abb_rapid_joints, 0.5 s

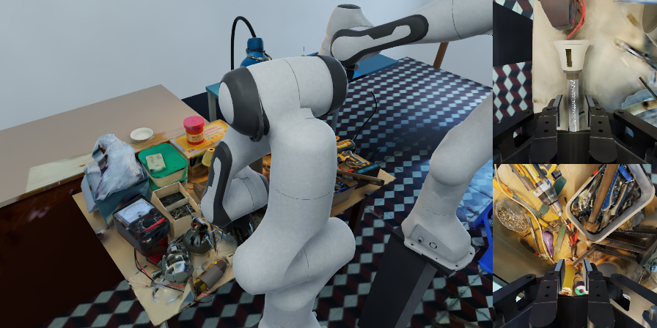R joints 15 -20 -5 -138 5 126 98, 460 -200 318, 12 12 -99, -71 70 0, 23. L joints -14 3 0 -167 -10 160 -145, 287 230 27, -17 -2 -99, 98 12 -17, 26. Camera -318 644 931, 64 -45 -62, -57 -82 0
T_ROB_R: MoveAbsJ [15.2,-20.0,-4.9,-138.2,4.8,126.3,97.6], vmax, fine, tool0;
T_ROB_R: g_MoveTo 22.8;
T_ROB_L: MoveAbsJ [-13.7,2.6,0.2,-166.6,-10.2,159.6,-145.4], vmax, fine, tool0;
T_ROB_L: g_MoveTo 26.0;

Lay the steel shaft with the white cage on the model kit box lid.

T_ROB_L: MoveAbsJ [-13.7,2.4,0.3,-166.6,-10.4,159.5,-145.7], vmax, fine, tool0;
T_ROB_L: g_MoveTo 0.2;
